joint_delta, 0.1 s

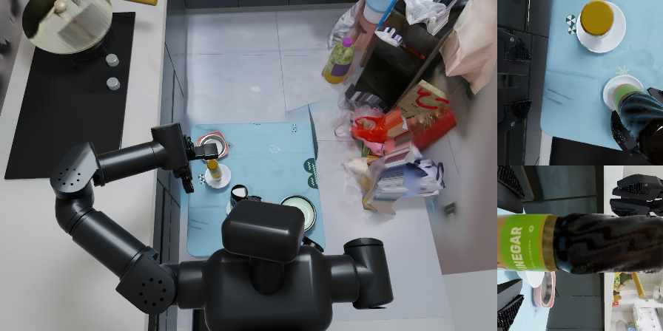R joints -3 -17 63 -57 -15 -50 -8, 315 70 93, 71 70 1, 70 -71 -7, 77. L joints -107 52 -117 -118 50 66 -47, 352 240 233, -19 -3 -98, -97 -17 20, 14. Camera -28 36 1380, 36 -1 -93, -4 -100 0

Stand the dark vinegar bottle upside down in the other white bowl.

R535429503385514533473505 L500500500500500500500501
